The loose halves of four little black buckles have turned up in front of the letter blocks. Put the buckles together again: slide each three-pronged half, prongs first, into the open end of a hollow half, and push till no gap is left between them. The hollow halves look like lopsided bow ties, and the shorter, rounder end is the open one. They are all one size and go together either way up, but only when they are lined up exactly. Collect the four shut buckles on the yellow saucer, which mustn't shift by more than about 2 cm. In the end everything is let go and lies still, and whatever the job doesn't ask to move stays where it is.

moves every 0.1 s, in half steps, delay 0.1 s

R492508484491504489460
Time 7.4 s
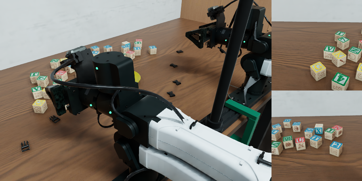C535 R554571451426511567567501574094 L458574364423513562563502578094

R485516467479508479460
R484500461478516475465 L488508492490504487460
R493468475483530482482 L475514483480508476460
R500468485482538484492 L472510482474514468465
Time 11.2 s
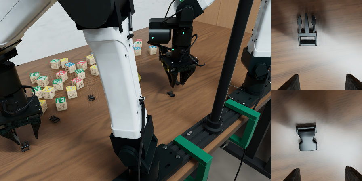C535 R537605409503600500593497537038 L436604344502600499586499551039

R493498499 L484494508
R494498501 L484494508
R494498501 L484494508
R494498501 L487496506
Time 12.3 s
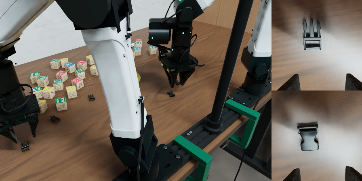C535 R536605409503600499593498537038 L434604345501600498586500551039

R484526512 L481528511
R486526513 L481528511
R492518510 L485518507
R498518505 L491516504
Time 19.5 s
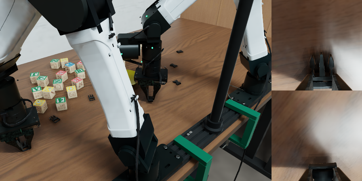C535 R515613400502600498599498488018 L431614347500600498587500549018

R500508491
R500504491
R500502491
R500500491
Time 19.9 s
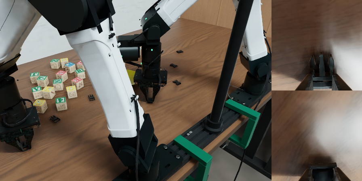C535 R515614400502600498599497487018 L431614347500600498587500549018

R500500491
R498500492
R498500492
R498500492
R498500492
R500500491
R499500494
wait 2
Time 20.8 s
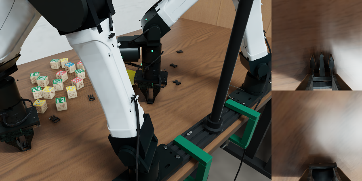C535 R515615399502600498599497487018 L431614347501600498587500549018

hold
R499498498501502502533 L501470502
R500498500501500502533 L503440503501504502490
R500498500500500500523 L494412507502506508490
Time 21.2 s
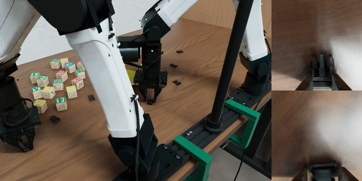C535 R515615399502600498599498486038 L434614346506600497587496549018

L497408526506512517490
L515414542507516521490
L538428549507518519490
L557450547506518513490
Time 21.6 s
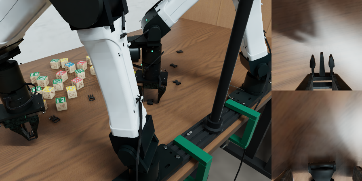C535 R515615399502600498599498486050 L438604349505600497590497543018

L569470541504514509490
L574480541503512507490
L549482526503504507490
R498468501501496502500 L546480527504504509490
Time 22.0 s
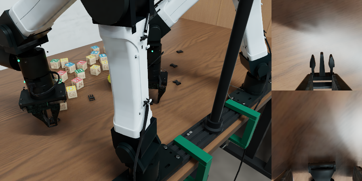C535 R515615399502600498599498486050 L449601356504600496595497532018

R498438501501490502500 L554484530504504509490
R489410501500486504500 L569484539506508508490
R473412499500486513500 L550484528506504508490
R488412512498480519500 L550484528506502508490
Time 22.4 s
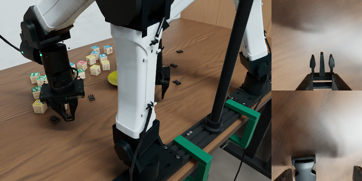C535 R517610399509600499599491489050 L459601361503600496597498524018

R516418526498472514500 L559486532505504506490
R536416534499466512500 L573488539505508506490
R529440530500474509500 L547488527505502506490
R541464536501472506500 L547488525507500506490
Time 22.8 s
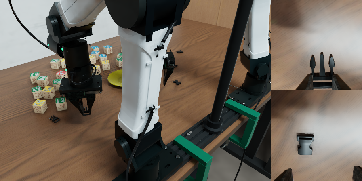C535 R519598402503600498600497501050 L469600367502600496599498516018

R558482544501470502500 L555488528507502506490
R572480557501466502500 L570488536507506506490
R553478544500472504500 L550488528507502506490
R554480541501468506500 L549488526506500504490
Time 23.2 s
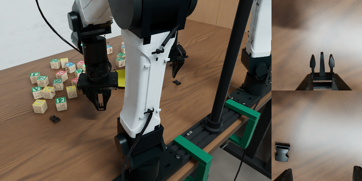C535 R529595409503600498599497514050 L480600372501600496600499508018

R562488544500466504500 L557488529506502504490
R573490552500464504500 L570488536508506503490
R552490540500468504500 L551488529508500503490
R553490537500466504500 L552490531508500503490
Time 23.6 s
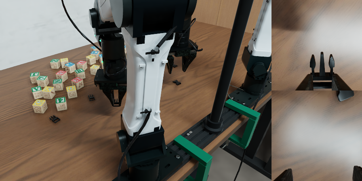C535 R538595416503600498597498526050 L489600376501600496600499501018

R561492542499464503500 L559490537508502503490
R574492550499462503500 L571490544508506503490
R551492534500468504500 L545486541510500502490
R542494525500472504500 L541486547512498503490
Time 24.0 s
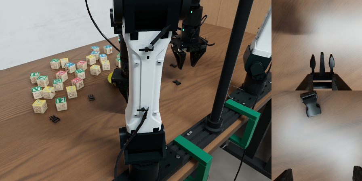C535 R547594423503600498592498538050 L500601379500600493600499494018

R539496522499476503500 L543488551514500502490
R541496521501482502500 L550492552513502500490
R535496519501484502500 L541490547513500500490
R528496513501486502500 L530486541513498500490
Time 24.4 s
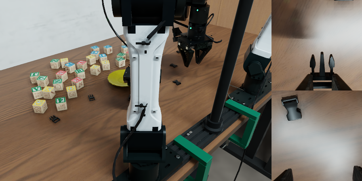C535 R552594427503600498588499547050 L507603383500600493599500489018

R519496507499490503500 L521492536513498500490
R512496501499492503500 L516496535515498500490
R509496500 L512500532513498500490
R511496499 L511500524511498499490
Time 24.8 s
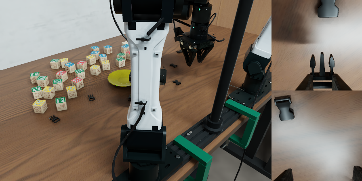C535 R554594428503600498586499550050 L510604386499600494599500487018

R509496500 L511502519509498500490
R509496500 L511502519511498499490
R509496500 L510504517509500500490
R509496500 L508502512509498500490
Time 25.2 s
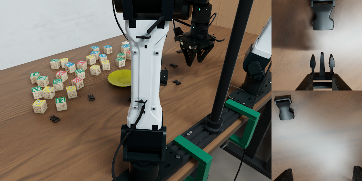C535 R554594428503600498586499551050 L512606388499600496599500486018

R509496500 L506500508507498501490
R508496498 L504496505506496499490
R504498500 L502496504506496499490
L502496504506496499490
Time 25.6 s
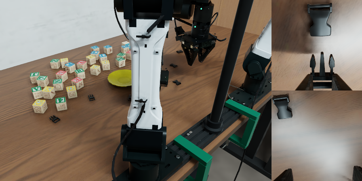C535 R555594428502600498586499551050 L512607388499600496599500486018

L502496504506496499490
L503494505506496499490
L503496505506496499490
L502494504504498500490
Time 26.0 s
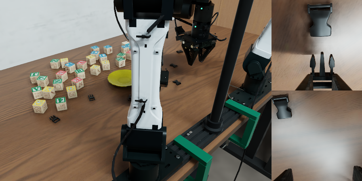C535 R555593428502600498586499551050 L512607388500600497599500486018

L502494504
L502494504
L502494504
L502494504
L502494504
L498504492501498502490
L496514482496498502490
L496514482
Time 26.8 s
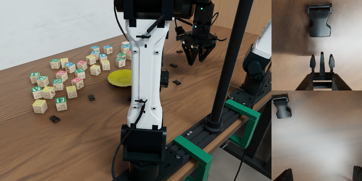C535 R555594428502600498586499551050 L512608387499600496599500487018

L497514493
L497516499
L497516499
L497518497
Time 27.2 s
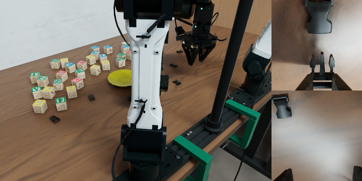C535 R555594428502600498586499551050 L512610386499600496599500487018

L497520495
L497520495
L497518495
L497518497
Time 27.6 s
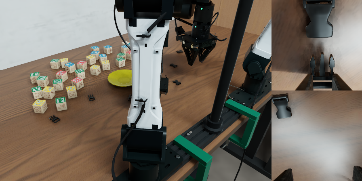C535 R555594428502600498586499551050 L512612386500600497599500487018

L496516495
L497514495
L496510495
L497508497
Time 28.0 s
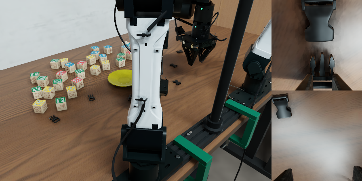C535 R555594428502600498586499551050 L512614386500600497599500487018

L497508497
L497508497
L497508497
L497508497
L496508495
L496506495
L497502497
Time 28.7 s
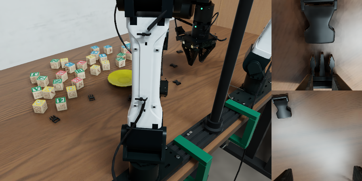C535 R555594428502600498586499551050 L512614386499600496599500487018

L497502497
L497502497
L497502497
L497502497
L497502497
L497502497
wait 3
L499502503
L502502508503500501490
L501502513504500500490
L501502517506500499490
L500502520509500500490
L502502523509500500490
L501502526511500499490
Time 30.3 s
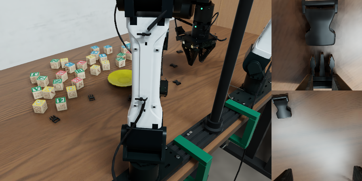C535 R555594428502600498586499551050 L512614387499600497599500487018

L501502530513500499490
L502502532513500499490
L503500530513500499490
L504500533513500499490
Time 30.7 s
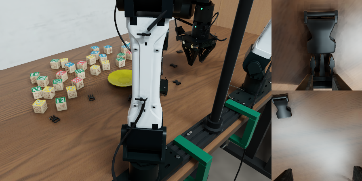C535 R555594428502600498586499551050 L512614388499600500599501487018

L504500533513500499490
L504500527511500499490
L504500527511500499490
L503500525511500499490
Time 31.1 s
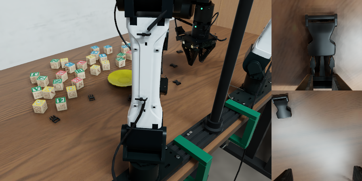C535 R555594428502600498586499551050 L513614392500600505599501487018

L500500515
L501500511
L502500510
L502500510
L501500511
L501500511
L502502508
L502500510
L502500508
L502502508
L502500508
L502500508
L500496504
L499490498
L500492500
L502492499
L500492500504500498534
L500492500504500498534
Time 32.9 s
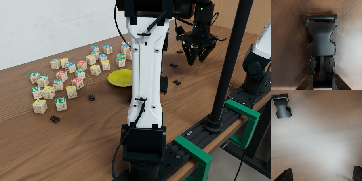C535 R555594428502600498586499551050 L512614393499600507599502488022

L503492501503500497523
L507492501
L510492502
L510492502
L509480500
L508466503
L510464517498502496532
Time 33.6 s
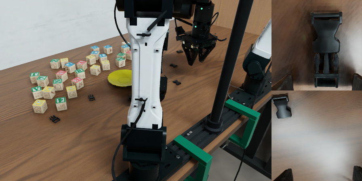C535 R555594428502600498586499551050 L511614391497600504599503488050

L513460542497500495532
L514458564497500495515
L514466564494500496500
L514474549
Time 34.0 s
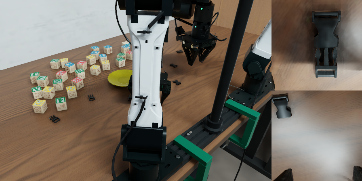C535 R555594428502600498586499551050 L512610395496600496599503487081

L513480538506454495500
L512480525509410496500
L510480522509374496500
L510480522507356497500
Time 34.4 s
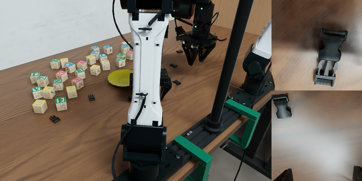C535 R555594428502600498586499551050 L512610397497600496599504510081

L512480521509346496500
L511482524509342496500
L513482523509340496500
L512482521509340496500
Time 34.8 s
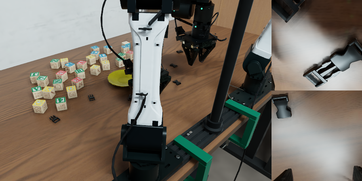C535 R555594428502600498586499551050 L512610396497600495567505574081

L512490521509384496500
L512498521506428495500
L512504521506464495500
L512508516506482493500
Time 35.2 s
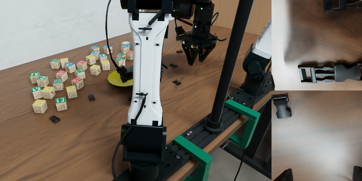C535 R555594428502600498586499551050 L512611397498600496519504598081

L511502515506490493500
L510504508502494495500
L511508504502498495500
L511510504502498495500
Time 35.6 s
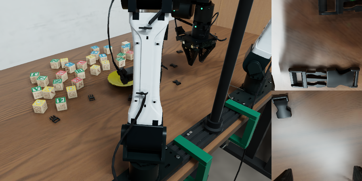C535 R555594428502600498586499551050 L512612398498600498514503599081

L510508502501498493500
L510504502501498493500
L511502504
L511500504
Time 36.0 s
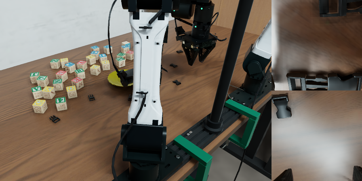C535 R555594428502600498586499551050 L512614398498600498513503599081

L511500504
L511500504
L511498504
L511498504
L509498505
L509498505
L509498505
L509498505
L508498503
L508498503
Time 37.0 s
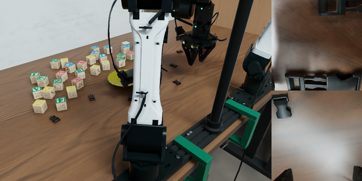C535 R555594428502600498586499551050 L513614398499600498513502599081

L505498502
hold
hold
hold
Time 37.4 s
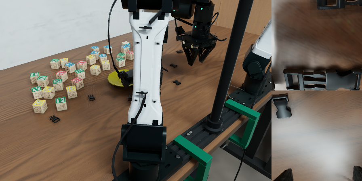C535 R555594428502600498586499551050 L513614398501600498513502599081

L496500502
L493502499
L495502498501502502495
L494502496498502501495
L496502495498502501490
L495502494498502501490
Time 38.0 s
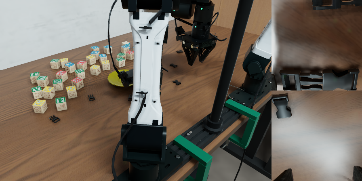C535 R555594428502600498586499551050 L513614399501600499513501599075

L495502494498502501490
L495502494498502501495
L495502494
L495502494
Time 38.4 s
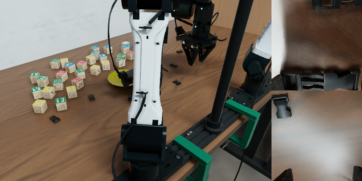C535 R555594428502600498586499551050 L513614399501600499513500599064

L495502494
L495502494
L495502494498502501495
L495502494498502501495
L495502494498500501493
L495502494498500501495
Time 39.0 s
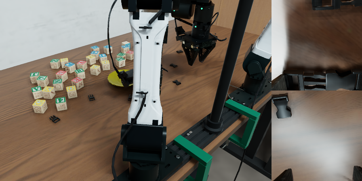C535 R555594428502600498586499551050 L513614399501600499513500599060

L496502495
L496502495
L496502495
L496502495
L496502495498500501495
L496502495498500501495
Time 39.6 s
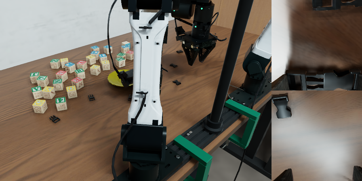C535 R555594428502600498586499551050 L513614399501600499513500599056

L496502495498500501492
L497502495498500501493
L497502495
L498502496
